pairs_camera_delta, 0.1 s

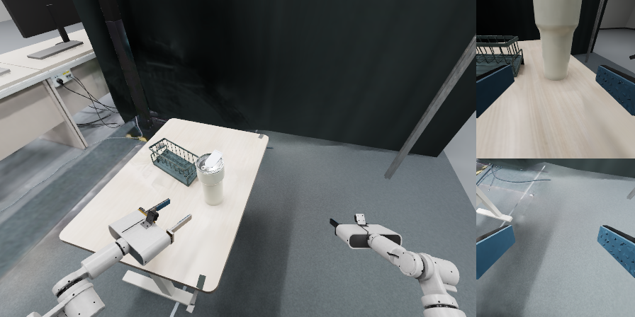R 410 242 862, -2 -4 100, 100 1 2, 94. L -201 170 744, 58 -35 74, 81 40 -44, 94. Base. Camera 745, 0 -73 -68

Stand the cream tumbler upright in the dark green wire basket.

R: rotation rx=+0.0 ry=+0.0 rz=+0.1 | L: position x=+0 y=+0 z=+0 | base forward=+0 left=+0 turn_left=-0.1
